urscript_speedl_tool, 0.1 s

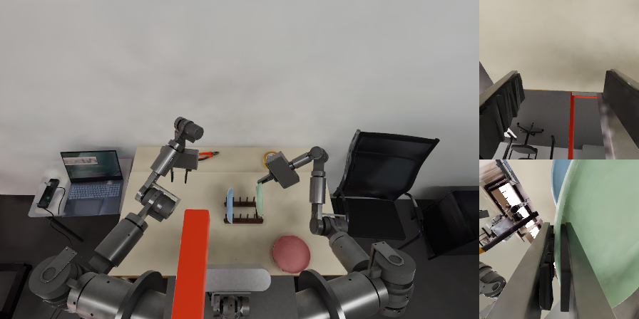R 129 1182 661, -79 58 -18, 60 68 -42, 4. L -259 1172 664, -12 92 -38, 99 11 -4, 56. Camera 1478, 2 83 56, 100 -2 0

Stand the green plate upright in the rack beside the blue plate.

speedl(in_tool([-0.004, -0.021, 0.047, 0.41, -0.08, -0.23]), a=5) # right
rq_move(255) # right
speedl(in_tool([0.000, 0.000, 0.000, 0.00, 0.00, 0.00]), a=5) # left
rq_move(108) # left
